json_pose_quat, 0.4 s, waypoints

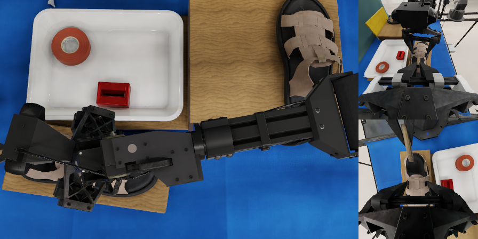R -91 172 129, 8 45 -89, 98 -18 0, 64. L -91 265 190, 5 -86 -50, -100 -5 -2, 3. Camera -162 12 777, 21 -2 -98, 1 -100 2
{"right": {"position": [-0.091, 0.172, 0.129], "rotation": [0.151, -0.747, -0.623, -0.178], "gripper": 0.064}, "left": {"position": [-0.091, 0.265, 0.190], "rotation": [0.337, 0.625, -0.601, 0.366], "gripper": 0.003}}

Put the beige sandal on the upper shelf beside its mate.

{"right": {"position": [-0.092, 0.172, 0.127], "rotation": [0.151, -0.748, -0.620, -0.183], "gripper": 0.063}, "left": {"position": [-0.091, 0.265, 0.189], "rotation": [0.337, 0.624, -0.602, 0.366], "gripper": 0.000}}
